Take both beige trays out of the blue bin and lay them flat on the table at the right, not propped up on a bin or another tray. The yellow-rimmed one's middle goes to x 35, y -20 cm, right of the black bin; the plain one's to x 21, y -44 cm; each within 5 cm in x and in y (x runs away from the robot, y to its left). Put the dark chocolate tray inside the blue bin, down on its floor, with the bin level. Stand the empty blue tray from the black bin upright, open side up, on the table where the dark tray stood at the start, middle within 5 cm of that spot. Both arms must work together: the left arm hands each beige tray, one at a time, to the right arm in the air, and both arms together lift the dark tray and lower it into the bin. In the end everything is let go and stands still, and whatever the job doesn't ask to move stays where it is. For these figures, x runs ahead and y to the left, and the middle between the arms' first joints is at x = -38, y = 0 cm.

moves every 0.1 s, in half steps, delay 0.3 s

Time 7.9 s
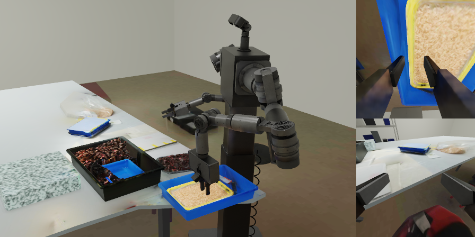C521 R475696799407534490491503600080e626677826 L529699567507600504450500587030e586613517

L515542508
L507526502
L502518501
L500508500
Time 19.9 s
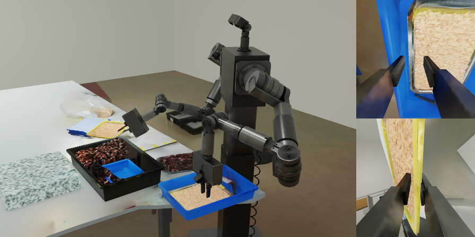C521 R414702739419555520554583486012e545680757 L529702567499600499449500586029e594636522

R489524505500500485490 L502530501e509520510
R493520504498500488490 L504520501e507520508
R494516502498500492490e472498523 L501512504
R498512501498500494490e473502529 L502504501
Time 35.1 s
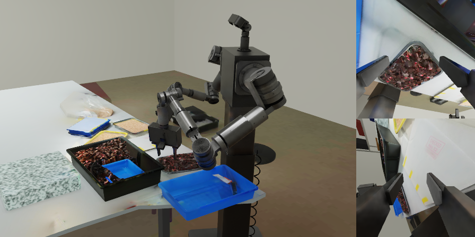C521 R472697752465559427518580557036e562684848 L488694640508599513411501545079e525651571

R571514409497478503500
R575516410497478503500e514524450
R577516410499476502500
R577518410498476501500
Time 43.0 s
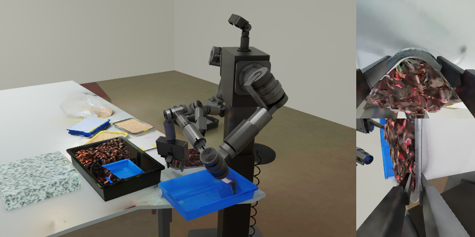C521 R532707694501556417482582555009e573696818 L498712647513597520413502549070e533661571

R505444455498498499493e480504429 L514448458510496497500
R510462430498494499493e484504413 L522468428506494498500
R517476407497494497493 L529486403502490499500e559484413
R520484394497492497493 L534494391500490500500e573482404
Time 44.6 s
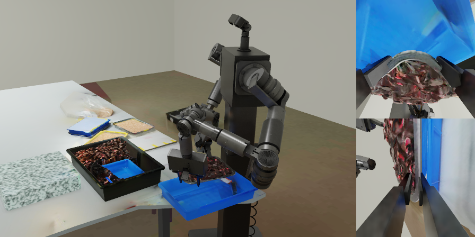C521 R538692630518554418472583549009e552685762 L514696579510594532405499532069e578643526

R495500476 L505502475
R492502494 L503500495
hold
hold
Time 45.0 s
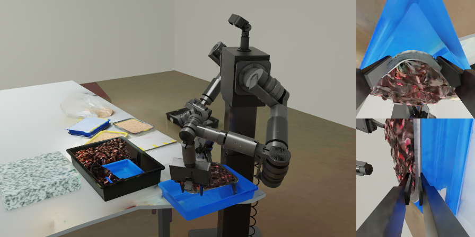C521 R538692617521554418471583547009e541678755 L516697565509594532404500528069e585638523

hold
R499500498 L501502502
R499502498 L500504500
R497512497 L501514498498500501500
R496520493 L501522496496498501500
R498526492 L501530498496500501500
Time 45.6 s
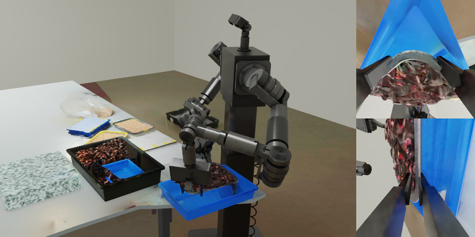C521 R538693617521554418470583547009e538677755 L516697565509594532404500527069e585638523

R496528495 L501534498494500502500
R499526496 L504538501494500500500
R499526498 L505540503494500500500
R499522498 L503538503496500501505
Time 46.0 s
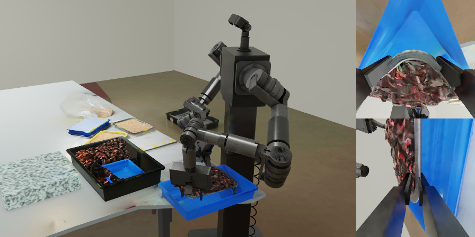C521 R537697616521554418470583547009e538677755 L515702563507596529404499527069e586638523

R499516496 L503534503496502501500
R499508496 L503528503
R499502496 L503526503498502499500
R499498496 L503520503
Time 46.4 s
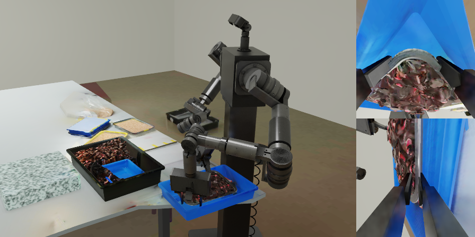C521 R537703615521554419471583548008e539678755 L515710563506597524403499526068e587640524

R497498497 L504514505
R497498497 L503506503
L503502503
L501500504
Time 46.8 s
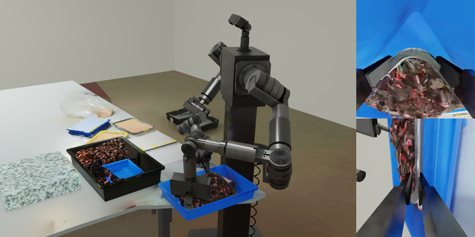C521 R537705615521555419472583549008e538677755 L515715563506597522403500526067e587642524

hold
R499496498
R499496498 L501502504
hold
L501500504
L501500502492500502514
L500500500485500505513
L501500498481502506500
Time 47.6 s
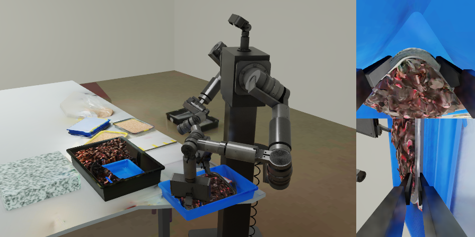C521 R537705615521555419472583549008e538677755 L515715563506597522403500526067e587642524

L500500494477502507500
R500498500499498498514 L502496499489502504500
L501490504
R498498501500500500496 L498466499
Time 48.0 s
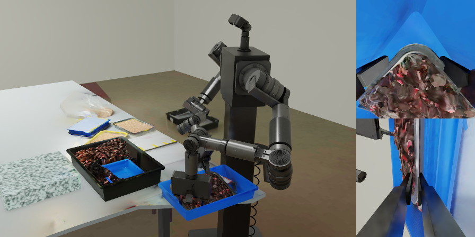C521 R536704615520554418471583548007e538677755 L515715563503599511404500526080e587642525

R500496500500500500492 L497446497
R502490506 L489422497
R499486511 L484406501
R496480520 L459414523495506506500
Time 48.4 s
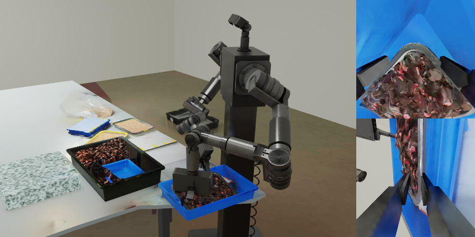C521 R536704615521554419471583548014e537677755 L517711563503600508404501527080e586641524

R494476527e501510518 L440434543494510506500
R486474544500500500505e497516530 L420462573494516508495
R481472554499500498505 L406484589493520511495
R468472579500500500506 L403494599490524509491
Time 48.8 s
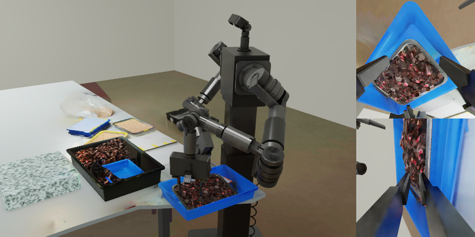C521 R536699617521554418471583547013e536677758 L512695565503600506404501529080e577639525

R459470598500500500505 L403498601490524509491
R453472606501500502506 L405498600492524509491
R449472612501500502505 L405498598492524509493
R450474609500500500506 L405498598490522509492
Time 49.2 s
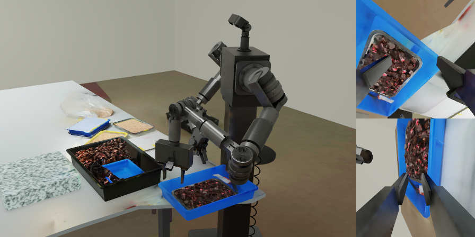C521 R532692630521553418471583547021e533680767 L494692582497600499409498542071e554643536

R453476604500502500505 L407498600490522507494e406474583
R464482580 L406498602490524507492e411466586
R475488554 L406494596488522510493
R485494527 L408496595490520507492
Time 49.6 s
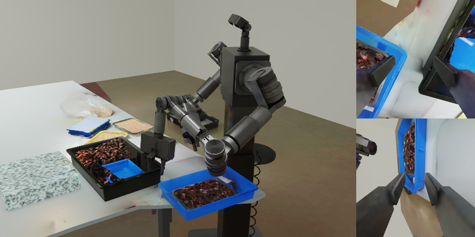C521 R523686653522553418471584547030e527683783 L474692601491599493418497556060e533643553

R494500508e505504503 L408498597490522507494
Re508504498 L407496600490522509493
L410496596490522507494
L412496596490522507492
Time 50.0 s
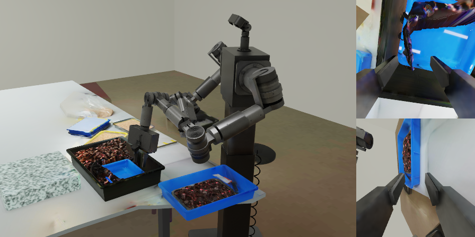C521 R519684662520554418472583547031e525683792 L454693621484598487428497569050e517636572

L417496590490518507494
L436496572492514507495
L456496549495510504500
L479498527498506501500
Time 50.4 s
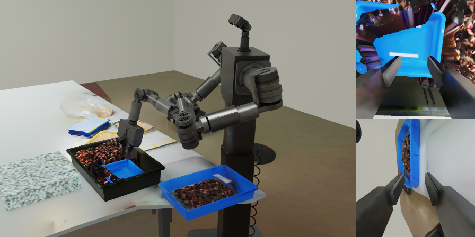C521 R518684662520554418472583548031e525683792 L435693640476596483440499580041e507630593

L496498507
hold
hold
hold
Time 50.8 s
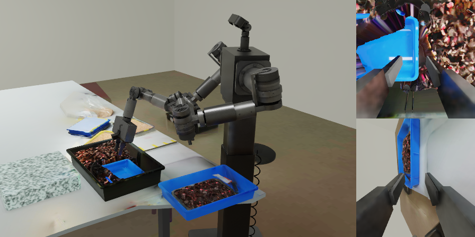C521 R518684663520554418471583548031e525683792 L427693649472594482445500584037e505626606

R497500511 L495508497
R494500521 L493516496
R482500558502506501505 L484540490499498502500
R473498590505510503505 L476562484
R464500609506510505500 L483566484
R462500621506512505500 L486560488
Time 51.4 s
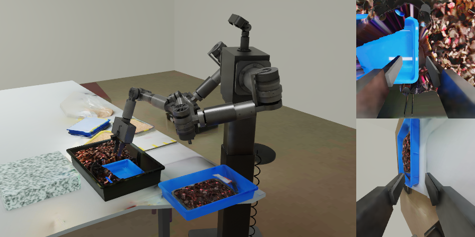C521 R518683666520554418472583548032e525684795 L426695648472594482445500584037e505627607

R460502621507512502505e522502592 L491544492
R458504624507512502505e526498590 L494534494
R462500621507514502500 L497518497499498498463e499496511
R462502622507512504500 L500506500499498498463e497490503
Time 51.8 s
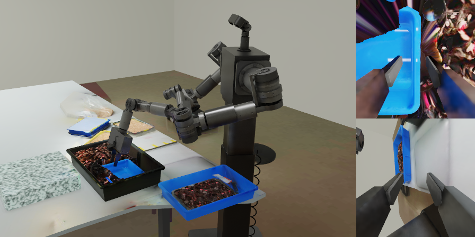C521 R511682688513557419473581553037e527684813 L421707645471594481445500583037e506631610

R461502625507512504505 L498496499499500502484
R460502623507512502505 L499498498501500502487
R462502622507512502505e545480585 L500500500500500500487
R464502622507514504500e549478579 L499500498500500500487
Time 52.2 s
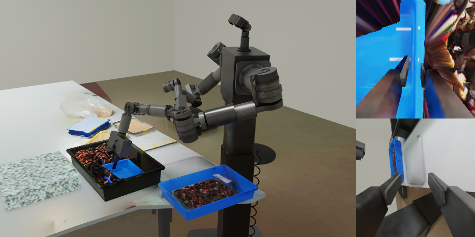C521 R504682713506561421476578558041e532682831 L421711645472594481445501583014e507632612

R472500594505510503500
R479502569504506501500
R488502535
R495504512
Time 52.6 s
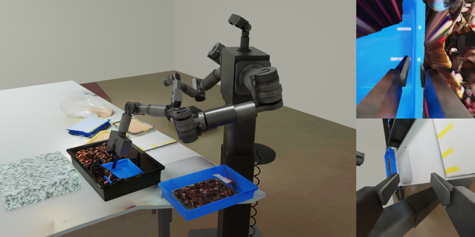C521 R496681737498564423479575563047e539678848 L421710644471594481445500583014e506631612

hold
hold
L500494500498500499490
L500488500494500495490
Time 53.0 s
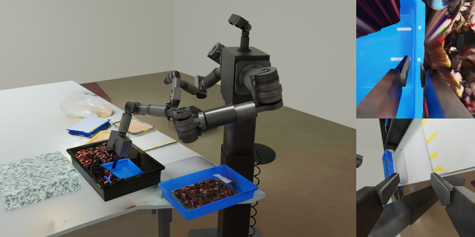C521 R495682744496565424480574565047e542675854 L421710644471594481445500583014e506631612

L501460502489500493490
L499432504484500490490
L495402506487500491490
L497382509490500495490
L495400506493500496490
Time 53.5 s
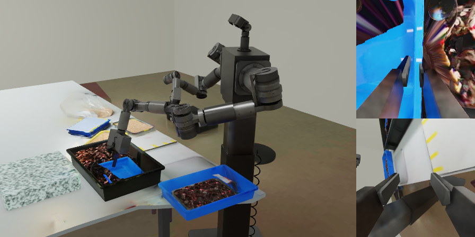C521 R495682744496565424480574565047e542675854 L422706643476594475444508583011e506627618

L495426504493500498490e501446544
L495458506e501466525
L494480500
L499496498
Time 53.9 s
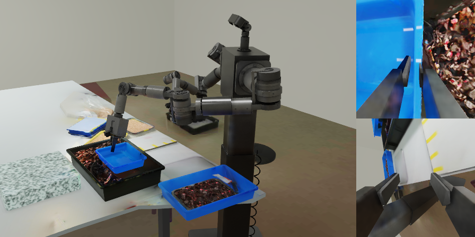C521 R495682744496565424480574565047e542675854 L421687644482593469444517581011e505616628

hold
hold
hold
hold
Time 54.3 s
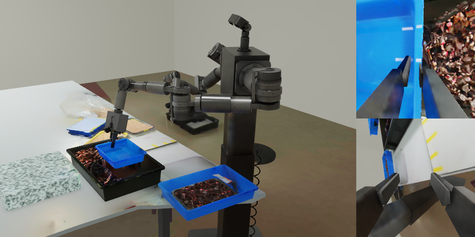C521 R495682744496565424480574565047e542675854 L421683645482593467445518581011e505612631

L507500502
L512500507
L542500523500504500490
L572500537
L595502544502506499490
L610504552501506498490e494500447
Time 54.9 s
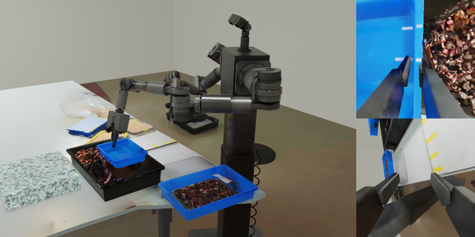C521 R495682744496565424480574565047e542675854 L424683646481592467445518581011e504612627

L614506557501508498490e497498470
L612502558500508500490
L612502558500506500490
L615504561500508500490
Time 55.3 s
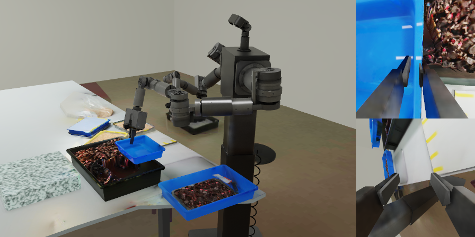C521 R495682744496565424480574565048e542675854 L445683657481593468447518583011e502613615

L611508562500508500490
L613514562499508498490
L598540554
L586562547e511530536
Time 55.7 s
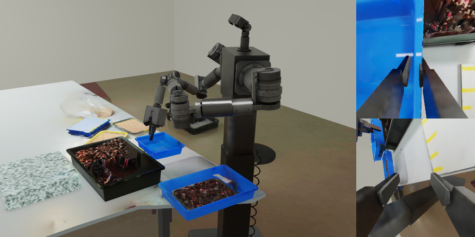C521 R495682744496565424480574565048e542675854 L469683668479592468449518584011e503616616

L574578538e512534532
L564586533
L552580526
L539568519
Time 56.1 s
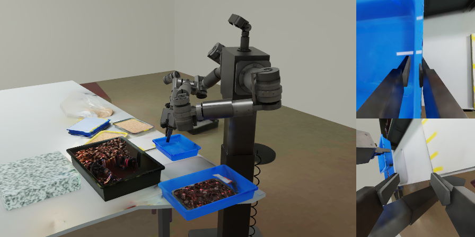C521 R495682744496565424480574565048e542675854 L488692679479593469451518585011e505622623

L522552510
L511542501
L504530499
L502520499
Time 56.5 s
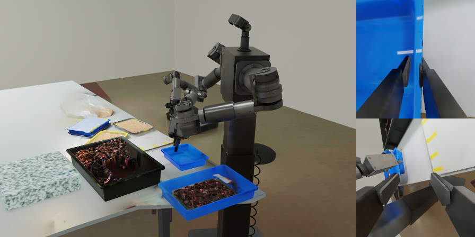C521 R495682744496565424480574565048e542675854 L497707683479593469452518586011e508630628

L500508500
hold
hold
hold
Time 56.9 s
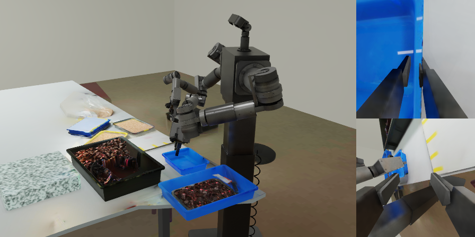C521 R495682744496565424480574565048e542675854 L498713684479593469452518586011e509633629

L502504499
L502506499
L500504500500500500524
L500500500500500500524
L500500500500500500512
hold
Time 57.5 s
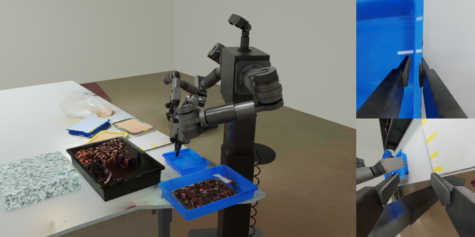C521 R495682744496565424480574565048e542675854 L498714684479593469452518586016e509633629

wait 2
L501492502
L504484505
L507462510
L511444515
L510424497
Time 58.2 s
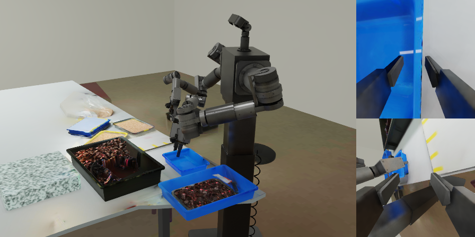C521 R495682744496565424480574565048e542675854 L498713684480593468452519586034e509633629

L508410477
L501420470
L498436473
L497466484
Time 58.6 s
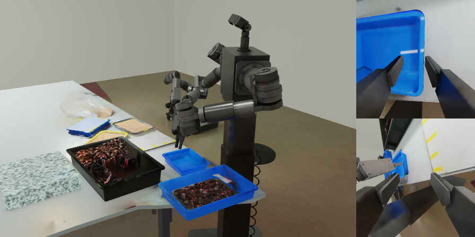C521 R495682744496565424480574565048e542675854 L501700684480593468453519586034e508628629

L497490497
hold
hold
hold
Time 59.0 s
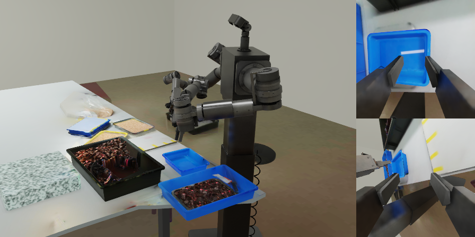C521 R495682744496565424480574565048e542675854 L501690680479593469453518586034e506623625

hold
hold
hold
hold
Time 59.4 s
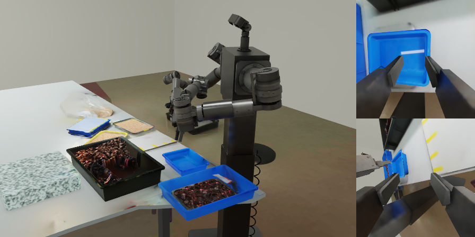C521 R495682744496565424480574565048e542675854 L501690680479593469453518586034e505623625

hold
hold
hold
hold
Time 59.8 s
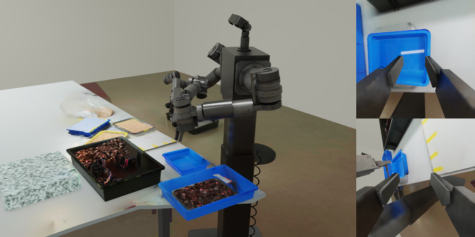C521 R495682744496565424480574565048e542675854 L501690680479593469452518586034e505623625

hold
hold
hold
hold
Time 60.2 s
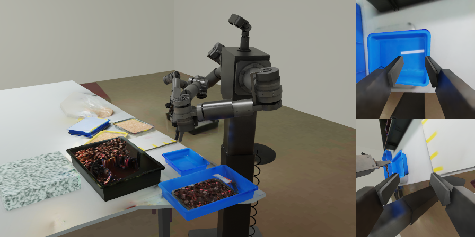C521 R495682744496565424480574565048e542675854 L501690680479593469452518586034e505623625

done
